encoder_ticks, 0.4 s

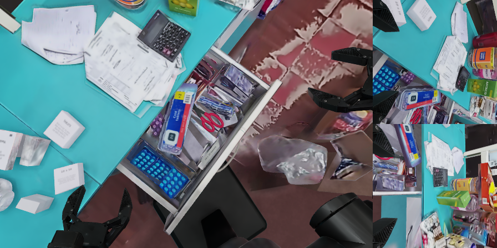R joints 25 -22 -73 -151 -5 72 89, 266 -440 203, 75 32 -58, 38 -93 -2, 103. L joints 29 45 28 -165 74 67 16, 309 142 112, 64 -46 -61, -59 -80 -1, 103. Camera 264 -71 753, 11 -8 -99, -54 -84 1
2335,1794,1220,326,1994,2865,3060,103,2378,2557,2366,167,2894,2813,2230,103

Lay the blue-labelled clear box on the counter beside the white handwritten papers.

2335,1794,1220,326,1994,2865,3060,103,2078,2499,1798,286,2705,2842,2388,103
